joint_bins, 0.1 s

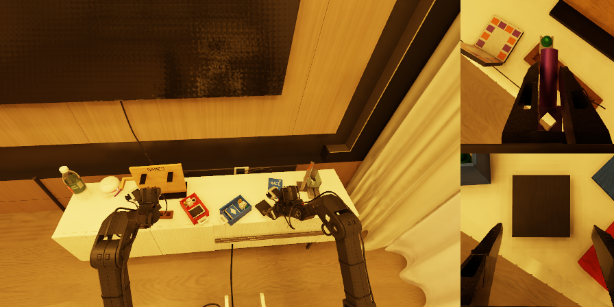R joints 14 112 -71 -17 7 -18, 491 -174 45, 55 35 -76, 54 -84 0, 76. L joints -2 95 -62 -13 29 -29, 468 391 129, 60 45 -67, 62 -79 3, 16. Camera -51 62 965, 70 -5 -71, -6 -100 1

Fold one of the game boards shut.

128 128 126 131 128 128 193 115 134 114 141 139 123 0
